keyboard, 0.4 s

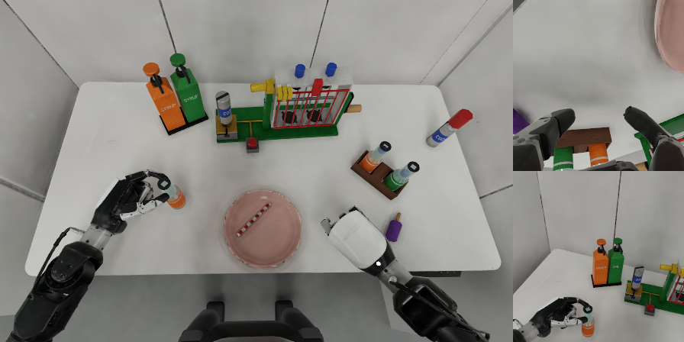R 214 639 131, 17 85 50, -82 -16 54, 47, tips 4 115 185, 6 185 179, 0 118 110, -25 125 117, -49 124 113. L -187 574 208, 98 0 18, -18 3 98, 26, tips 4 127 188, 4 171 184, 10 119 114, 34 124 118, 58 125 113. Camera 717, 3 92 40, 100 -3 0

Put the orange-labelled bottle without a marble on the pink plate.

R> d42 f3 s9 i1 q1 l4 z7 L> d43 r4 s18 e6 x26
